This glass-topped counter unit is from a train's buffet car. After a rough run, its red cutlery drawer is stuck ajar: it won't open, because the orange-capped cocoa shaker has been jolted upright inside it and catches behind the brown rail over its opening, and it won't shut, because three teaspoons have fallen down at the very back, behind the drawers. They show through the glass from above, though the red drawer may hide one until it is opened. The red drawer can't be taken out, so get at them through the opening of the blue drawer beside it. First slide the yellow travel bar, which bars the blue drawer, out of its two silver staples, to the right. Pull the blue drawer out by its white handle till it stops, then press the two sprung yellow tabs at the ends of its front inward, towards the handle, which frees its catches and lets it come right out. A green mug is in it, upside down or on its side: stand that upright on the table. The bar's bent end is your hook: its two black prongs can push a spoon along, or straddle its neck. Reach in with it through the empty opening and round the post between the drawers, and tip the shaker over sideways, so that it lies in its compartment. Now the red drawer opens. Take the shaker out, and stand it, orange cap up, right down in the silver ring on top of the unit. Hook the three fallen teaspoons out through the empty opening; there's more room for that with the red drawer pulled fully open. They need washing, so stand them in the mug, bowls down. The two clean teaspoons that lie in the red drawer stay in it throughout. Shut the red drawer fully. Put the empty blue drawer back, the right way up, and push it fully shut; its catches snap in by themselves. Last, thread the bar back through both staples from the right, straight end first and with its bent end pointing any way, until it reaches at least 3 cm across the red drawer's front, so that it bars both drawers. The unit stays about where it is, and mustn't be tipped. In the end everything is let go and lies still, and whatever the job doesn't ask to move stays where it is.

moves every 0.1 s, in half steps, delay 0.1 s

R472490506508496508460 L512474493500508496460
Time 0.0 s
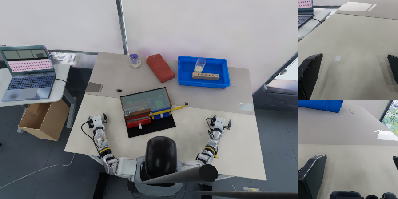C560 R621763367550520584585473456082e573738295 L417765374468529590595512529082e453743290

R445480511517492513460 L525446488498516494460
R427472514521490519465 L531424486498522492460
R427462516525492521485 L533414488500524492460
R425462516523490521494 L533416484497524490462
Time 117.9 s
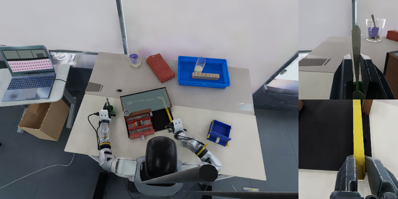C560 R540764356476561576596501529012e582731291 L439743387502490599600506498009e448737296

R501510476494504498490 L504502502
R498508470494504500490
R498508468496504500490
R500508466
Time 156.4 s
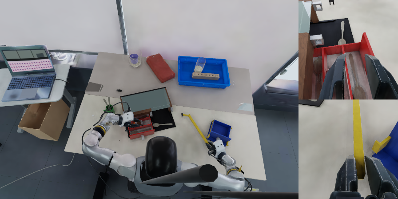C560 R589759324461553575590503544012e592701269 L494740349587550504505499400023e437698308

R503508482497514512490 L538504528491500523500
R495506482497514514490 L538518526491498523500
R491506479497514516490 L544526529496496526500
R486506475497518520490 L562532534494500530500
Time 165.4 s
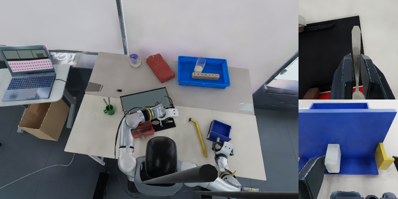C560 R614764328536542583592501460081e591710264 L531754356534594500507497400009e481694333

L507486510
L504492506
L502496502
hold
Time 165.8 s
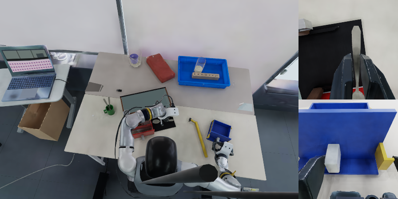C560 R614764328536542583592501460081e591710264 L532752357536593502507499400009e480694333

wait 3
R500500500500498500460 L479482513501490488491
R500500500500500500460 L459464524503480478491
R502500500500500498460 L463468518503482480491
R500500500500500498460 L471468510503484480491
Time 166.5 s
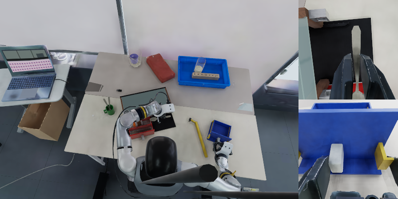C560 R613764328535542584592501461067e591710264 L527748362542590508516501401009e474693332

R500500500500500498460 L465464516505480476491
R500500500500500500460 L465468518503482480491
R496476500 L465466514505484478491
R494450498 L455460521507480476491
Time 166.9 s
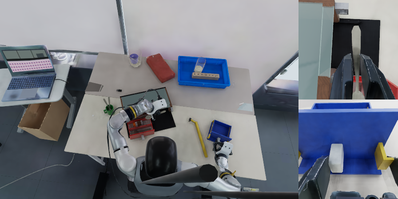C560 R613763328535542583592501461067e591709264 L520742366551584516528501404009e463692329

R464448498502492500490 L440458528510476473491
R432460504508488504490 L455464519509482475491
R412468507512482503490 L455468519509484477491
R434476508510484501490 L475478512505490486491
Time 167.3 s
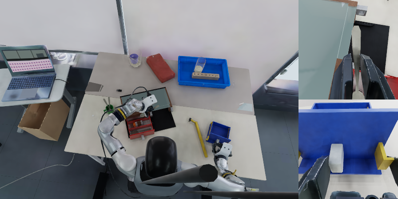C560 R608759324533546582593499463067e591702264 L509736371559576529542502409009e453692324

R434482504508484502490 L469480512507490486491
R428490494506484500490 L459480514507488484491
R409492487504480502490 L443476519509484481491
R429492492504484502490 L465482512507490486491
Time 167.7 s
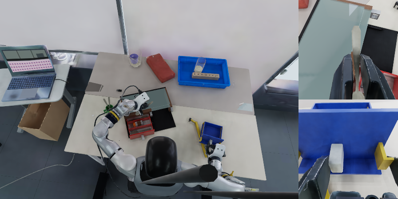C560 R595757323526544586596499472067e591701263 L500731375562568540552502415009e446693319

R427492492504484504490 L463482512509490485491e477514477
R421494489504484504490 L451480517509488485491
R405496486502480504490 L435472524513484483491
R427494490502484504490 L457474519511488487491
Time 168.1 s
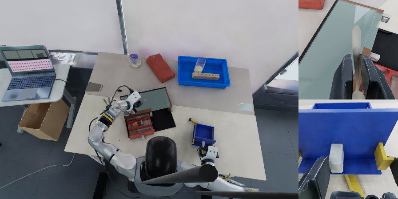C560 R584757321519543588598499480067e590702261 L491728378564560548559502420009e442694315

R425494488502484504490 L453478519511488487491
R419494487502484504490 L447478521511486485491
R403494484502480504490 L429474526515480483491
R425492490502482504490 L451480519511486487491
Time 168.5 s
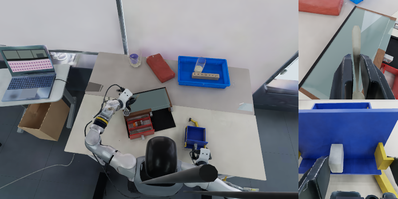C560 R574757318513544589599499486067e589705258 L482725382562554557566503425009e440695311

R423492492502482504490 L451478519511488487491
R416492495502482504490 L445478521513486487491
R399492494502478506490 L427474526515480485491
R426492494502482504490 L449480517511486489491
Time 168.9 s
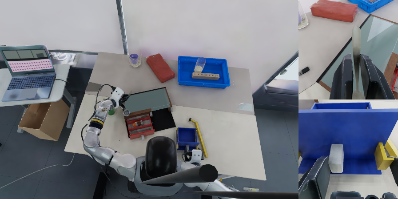C560 R563757317505543590600498495067e588709256 L473722386560545566573504431009e438695309

R431494514500480504490 L451482515513486487491
R428496532502478506490 L447486513513484487491
R414496545502472508490 L433484518517480485491
R437500524496480506490 L455484513513486489491
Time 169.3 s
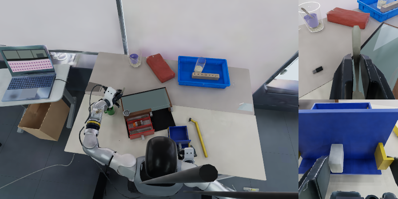C560 R551757323493541591600497508067e587717258 L462719390555534576580503440009e437697307

R446502529496480506490 L460492506514486491491
R446500543498480506490 L464502500516484491491
R438500562500474508490 L454506499517478489491
R456506537496482504490 L472498500516486491491
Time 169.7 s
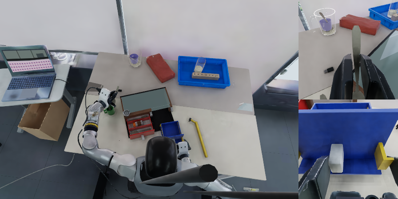C560 R543758331483541590598497520067e586724263 L454720391548526584586504449009e436699305

R471518514494488504490 L472504496519482489491e491524483
R480524501496494506490 L461516490525476488491
R482514503500494506490 L459518486529474486491
R486502501502496504490 L471500490533478488491
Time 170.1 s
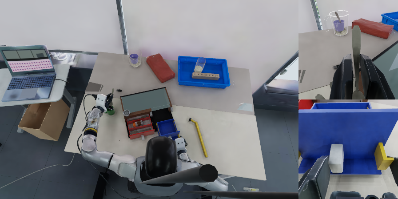C560 R541762334479543588597499523067e584728267 L449724390539516590591504459009e435703303

R490498497 L473508490525480490491
R490498495 L483506491516486495491
R488498495 L486506493512488497491
R488498495 L485510491510490497491
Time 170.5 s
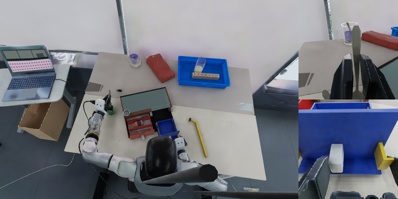C560 R540762334479542588597500523067e584729267 L445724389530501595595505470009e434708301

R490498497 L485516489510490497491
R492498496 L483518491508490500491
R494498498 L483516491508490500491
R496498498 L483516491508490500491
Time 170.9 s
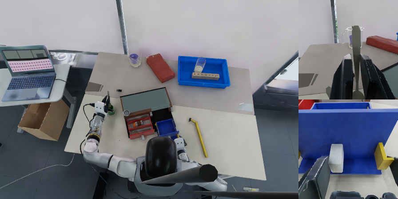C560 R539762334478543588597500524067e584729267 L443726388524494597597504476009e435711301

L485518489506492500491
L490514493
L494510494
L496510494
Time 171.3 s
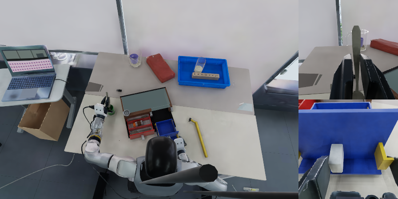C560 R539762334478543588597500525067e584729267 L441727387520490597598504480009e435713301

L498510494
L498510494
L498510494
L500508496
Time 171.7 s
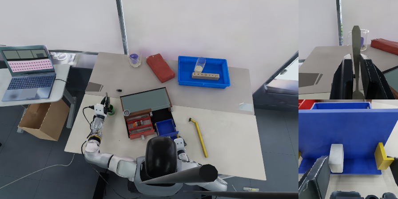C560 R539762333477543588597500525067e584729267 L441727387520490598598504480009e435713301

L500504498
hold
hold
R498500506 L500518500
R495502512 L500534500
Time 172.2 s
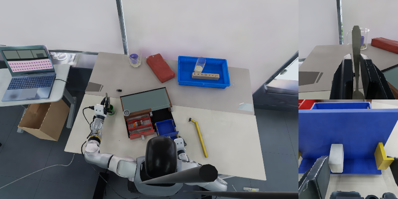C560 R539762333477543588597500525067e584729267 L440728387520491598598504480009e436714301

R493502522 L498544500
R494502526 L498548498
R496502528 L498548500
R496502528 L498546500
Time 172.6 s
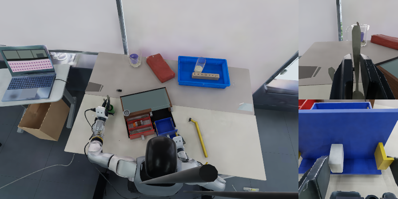C560 R537762337477542588597500526067e583731270 L441735387520491598598504480009e438719302

R499502522 L498532500
R499502522 L496514500
R497502522
R495502524
